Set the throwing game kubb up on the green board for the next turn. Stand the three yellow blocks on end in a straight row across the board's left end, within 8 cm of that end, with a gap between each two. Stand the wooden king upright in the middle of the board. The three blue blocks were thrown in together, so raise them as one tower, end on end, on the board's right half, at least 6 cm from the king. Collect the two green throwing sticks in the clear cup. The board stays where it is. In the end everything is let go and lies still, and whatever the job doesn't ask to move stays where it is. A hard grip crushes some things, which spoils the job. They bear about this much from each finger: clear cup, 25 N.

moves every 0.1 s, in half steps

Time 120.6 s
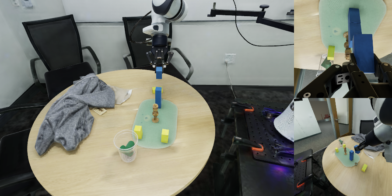C540 R512614434495578438600499491030e605505420

R489494439455512506490
R489494453468508505490
R491496461473506505490
R492496462476504505490
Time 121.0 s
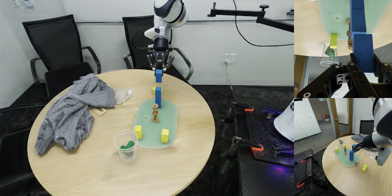C540 R511615430490570429599500486030e607508423

R494498463476504505490
R495500465476504505490
R498502465477504503490
R498502465477504503490
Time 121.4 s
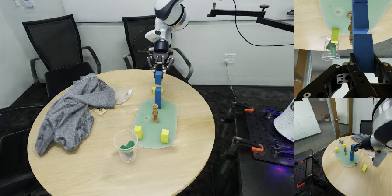C540 R510615427488564424599500484030e607511425

R500498469480502503490
R500496475484502502490
R498494479487500502490
R498492482490500502490
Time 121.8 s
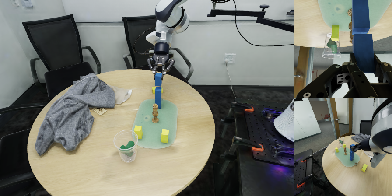C540 R510616425486560421599500483030e608513426

R498490482490500502490
R500490483490500502490
R500494486493500502490
R500498492
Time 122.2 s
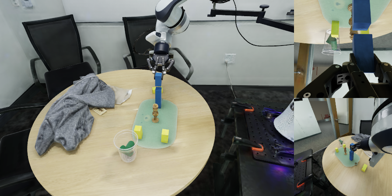C540 R510615423486558419598500483030e608513426

R501500496
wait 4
R500508500
R500514500499498499490
R500520500
R500524503
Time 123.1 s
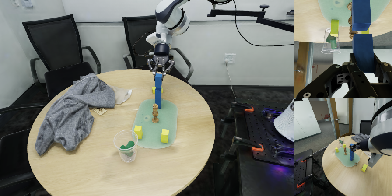C540 R510616422486556418599500483030e608514427

R500526506
R499528510
R499524513
R499520513
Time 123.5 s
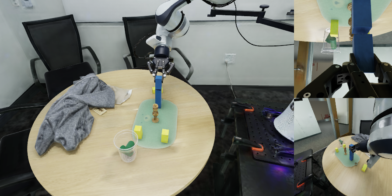C540 R510618421486554417598500483030e608516428

R500516514506498497490
R502514513506498497490
R502514513506498497490
R502514513506498497490
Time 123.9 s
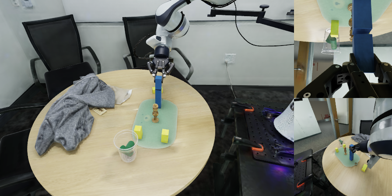C540 R510618422485554417598500483030e607516428

R502512510506496497490
R499510507
R497506503
hold
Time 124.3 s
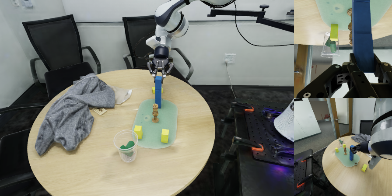C540 R510620423487556418599500484030e607517428

hold
hold
hold
hold
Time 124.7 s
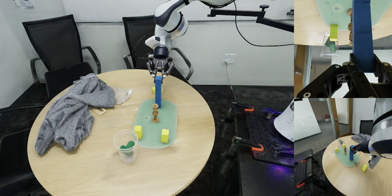C540 R510620423488557419599500485030e606517428

hold
hold
hold
R500500497499502499531
R500500497499502499531
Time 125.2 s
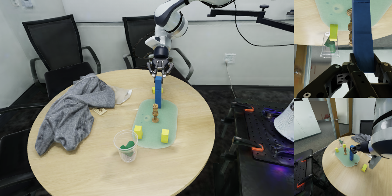C540 R510620423488557418599499485034e606517428

R500500497499502499531
R500498497499502499523
R501498499500502500513
hold
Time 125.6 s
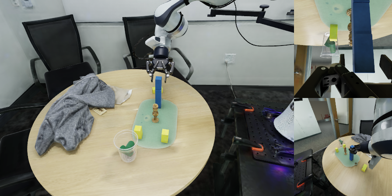C540 R510620423488556418599499484061e606517428

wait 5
R499498496
R499498496
R497498497
hold
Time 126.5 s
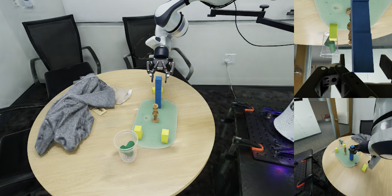C540 R511620423488556418599499484061e607517428

R500454514
R502408527
R505404541500510500500
R511416549501518499500
